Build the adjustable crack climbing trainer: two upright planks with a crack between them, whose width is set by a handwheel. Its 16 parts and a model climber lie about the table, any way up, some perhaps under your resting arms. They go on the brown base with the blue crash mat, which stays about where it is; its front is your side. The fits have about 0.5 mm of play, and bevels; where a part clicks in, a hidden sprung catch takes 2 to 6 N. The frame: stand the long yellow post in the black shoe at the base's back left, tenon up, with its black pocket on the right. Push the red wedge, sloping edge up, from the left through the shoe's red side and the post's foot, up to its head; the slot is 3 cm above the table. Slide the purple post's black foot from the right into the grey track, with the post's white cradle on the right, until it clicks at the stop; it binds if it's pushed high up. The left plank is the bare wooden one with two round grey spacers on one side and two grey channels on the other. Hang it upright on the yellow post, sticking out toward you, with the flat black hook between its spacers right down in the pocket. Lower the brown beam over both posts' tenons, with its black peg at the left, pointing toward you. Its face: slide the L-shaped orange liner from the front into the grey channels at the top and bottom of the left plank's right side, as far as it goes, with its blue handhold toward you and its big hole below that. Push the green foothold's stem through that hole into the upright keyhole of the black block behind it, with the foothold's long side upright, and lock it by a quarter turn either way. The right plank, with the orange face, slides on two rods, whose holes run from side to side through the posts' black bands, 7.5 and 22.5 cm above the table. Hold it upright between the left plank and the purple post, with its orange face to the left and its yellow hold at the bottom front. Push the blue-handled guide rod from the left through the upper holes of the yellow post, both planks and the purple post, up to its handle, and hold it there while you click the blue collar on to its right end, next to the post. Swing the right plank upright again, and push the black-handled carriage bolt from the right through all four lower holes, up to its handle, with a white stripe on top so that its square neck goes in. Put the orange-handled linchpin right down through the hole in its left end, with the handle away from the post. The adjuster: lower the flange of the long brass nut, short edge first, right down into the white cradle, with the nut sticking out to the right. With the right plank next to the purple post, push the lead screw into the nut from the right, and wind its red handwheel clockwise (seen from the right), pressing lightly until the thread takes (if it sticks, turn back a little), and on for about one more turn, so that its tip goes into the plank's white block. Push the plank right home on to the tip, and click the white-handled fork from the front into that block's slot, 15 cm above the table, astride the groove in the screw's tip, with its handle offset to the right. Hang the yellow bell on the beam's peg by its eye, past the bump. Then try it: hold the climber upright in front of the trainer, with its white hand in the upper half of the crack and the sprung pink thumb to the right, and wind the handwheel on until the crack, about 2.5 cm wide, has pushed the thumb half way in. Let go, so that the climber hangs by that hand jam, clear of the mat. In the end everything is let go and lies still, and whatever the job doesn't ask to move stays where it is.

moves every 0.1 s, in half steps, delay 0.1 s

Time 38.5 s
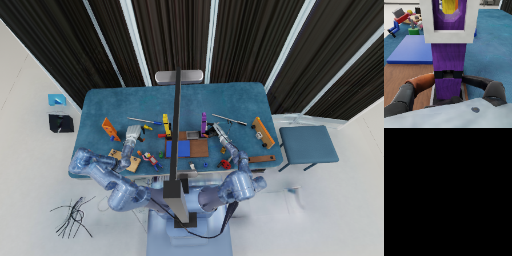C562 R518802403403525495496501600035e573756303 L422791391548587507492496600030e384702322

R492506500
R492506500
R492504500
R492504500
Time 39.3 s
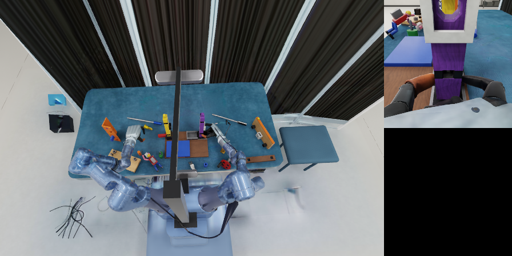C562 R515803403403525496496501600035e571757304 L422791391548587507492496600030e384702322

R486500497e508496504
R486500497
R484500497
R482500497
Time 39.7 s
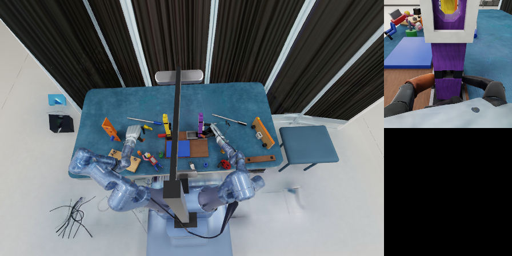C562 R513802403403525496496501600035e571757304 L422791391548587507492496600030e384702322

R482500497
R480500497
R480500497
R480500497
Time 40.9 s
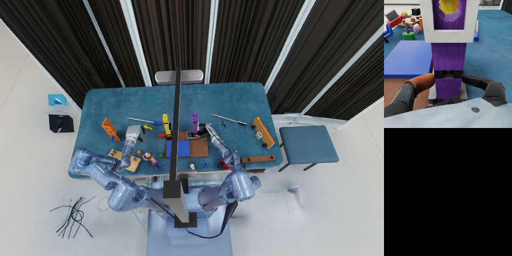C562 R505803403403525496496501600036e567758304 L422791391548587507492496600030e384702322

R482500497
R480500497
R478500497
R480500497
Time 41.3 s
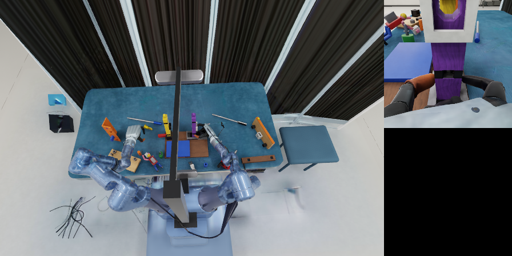C562 R502803403403525496496501600036e566758304 L422791391548587507492496600030e384702322

R480500497
R482500497
R482500497
R486500497
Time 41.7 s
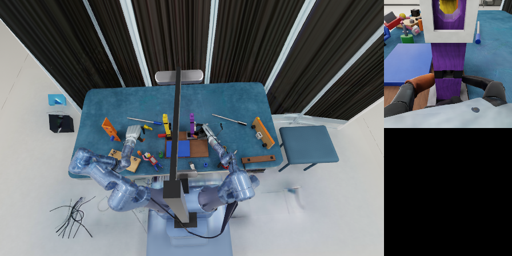C562 R500803403403525496496501600036e566758305 L422791391548587507492496600030e384702322

R490500497
R490500495
R486500493
R484498493
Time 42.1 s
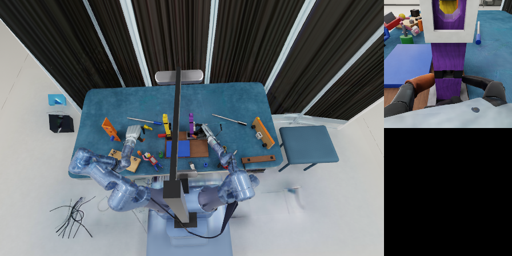C562 R499803403403525497497501600036e566758305 L422791391548587507492496600030e384702322

R484498491
R482496491
R500500500500500500490
R500500500
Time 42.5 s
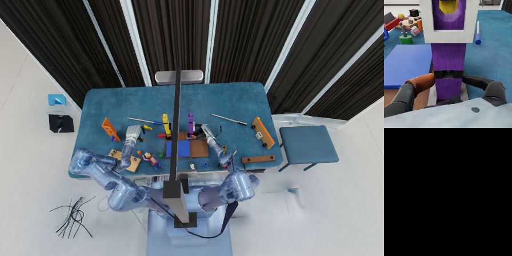C562 R499803402403525497497502600036e566758305 L422791391548587507492496600030e384702322

hold
hold
R498500500500500498526 L477500481500494500524
R498500500500500498526 L452500463498486502524
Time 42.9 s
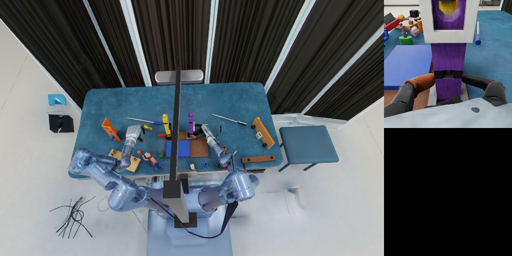C562 R499803402403526497497501600036e566758305 L421791390549587508491496600039e383702321

R500500500500500500521 L456502470498488502514
R518502499500500500506 L458496470498482504505
R530498500 L452494461496474504505
R528498502 L458496468496478502505
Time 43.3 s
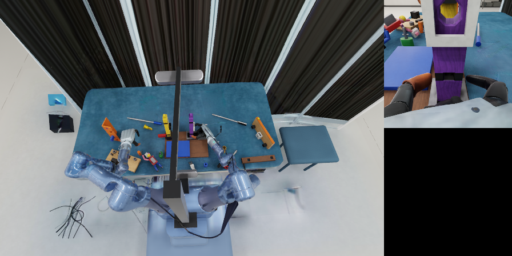C562 R501802402403525497497501600049e569757305 L411791382545588512477498597049e381702317

R542492500 L459492472498478504500
R560486499 L454490465496472506500
R556492501 L465494472496478502500
R550490495500500494500 L473494478498482502500
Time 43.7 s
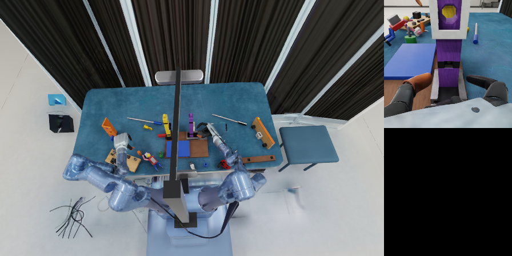C562 R510799403403525497497501600049e576754305 L403790376541590516462500593049e379702315

R557482489502500494500 L467492478498478504500
R573486492502502494500 L467496474496476504500
R569488484500502492500 L471496474496476502500
R567482478502502492500 L469496474496476502500
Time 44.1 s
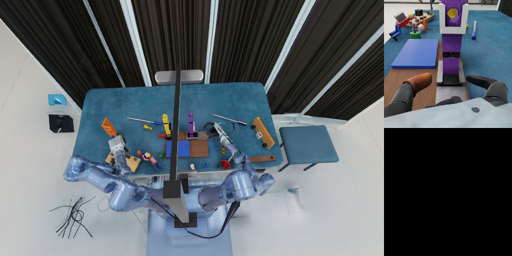C562 R522795400404528498497499600049e585749301 L396788372535591520448501585049e379704315

R565484478502502492500 L469496474496476504500
R566486474503502490500 L471498476496476504500
R564482471505502490500 L473498477496476504500
R564484471503502490500 L475498479496478504500
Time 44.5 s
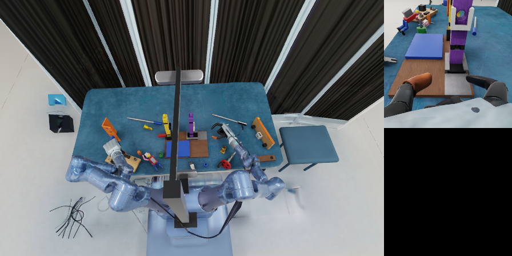C562 R534791395406533500499497600049e592743295 L390788367529593523434502575049e380706315

R564484469502502492500 L475500479496478502500
R564482467502502492500 L475502479496476502500
R562486469502502492500 L475502481498478504500
R562484471502502494500 L475504481498478504500
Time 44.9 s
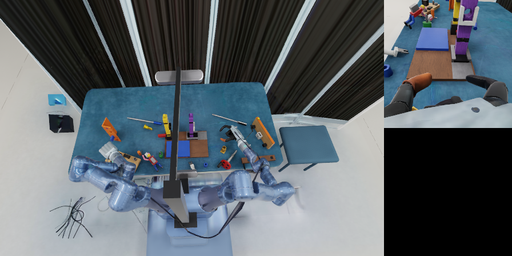C562 R547787390407537502500495600049e598736289 L384788362523594525423502563049e381709316

R562482471502500494500 L475508481496476504500
R560484473 L477508481496476504500
R537492484 L488504491498486502500
R514502495 L485512489498484502500
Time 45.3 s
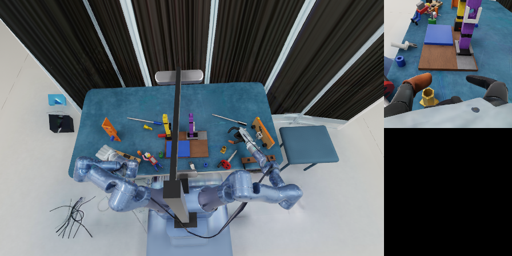C562 R557784385408539502500494600049e602730285 L380789359517595526414502551049e382713316

L479520485496478504500
L481522483496478504500
L490520491498486502500
L496520496498492500500
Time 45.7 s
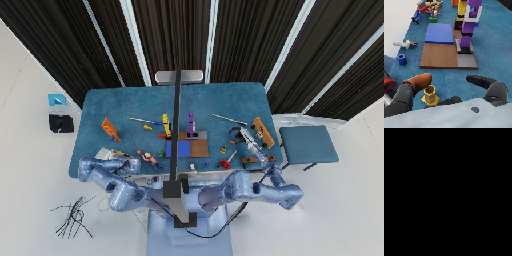C562 R557784385408539502500494600049e602730285 L376793356512596526408501540049e384717317

L498518500
L500516500500496500500
L498514498e511504513
L498514498500496502500e509502513
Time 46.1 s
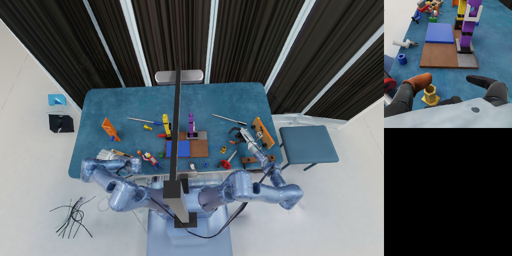C562 R557784385408539502500494600049e602730285 L376796356511596526407501536049e386719318

L498514498
L500510500500498500500
L500504500
hold
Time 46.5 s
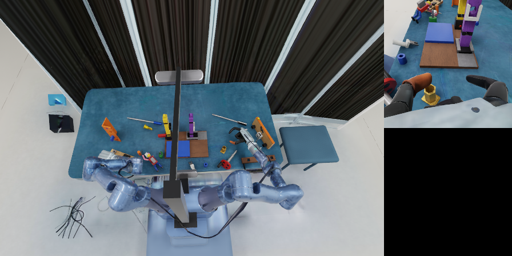C562 R557784385408540502500494600049e602730285 L375798355510596526406500535049e387720319

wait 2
L500518500
L500534500
L502538498
L502532500
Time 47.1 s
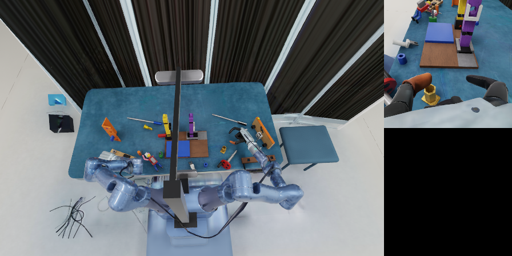C562 R557784385408540502500494600049e602730285 L375803355510596526406500535049e388722319

L500524500
L500520500
L500510500498500502460
L502504500498500500460
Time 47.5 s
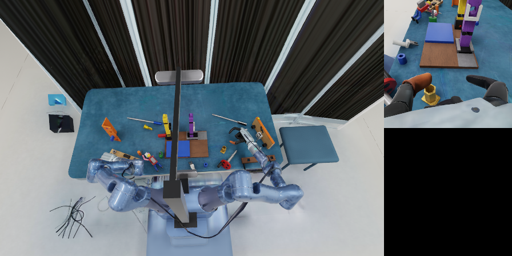C562 R557784385408540502500494600049e602730285 L375807355510596525406500535035e389725319

L502500500500500500469
L502500500500500500470
L502500500500500500469
L502492500
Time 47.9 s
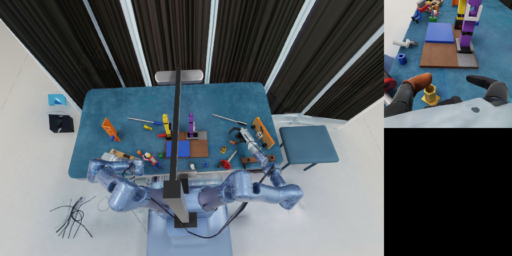C562 R557784385408540502500494600049e602730285 L375807355509596525406500535036e389725319

L500486500
L498470502
L494456504
L494468504
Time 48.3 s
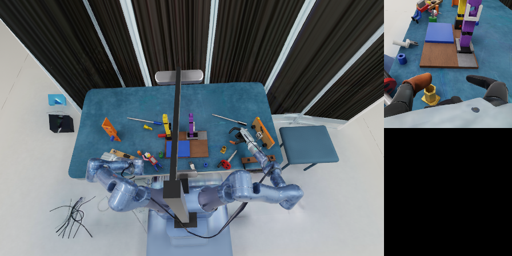C562 R557784385408540502500494600049e602730285 L376803355510596525406501535036e388723319

L496484502
L498494502
L496496502
L496496504
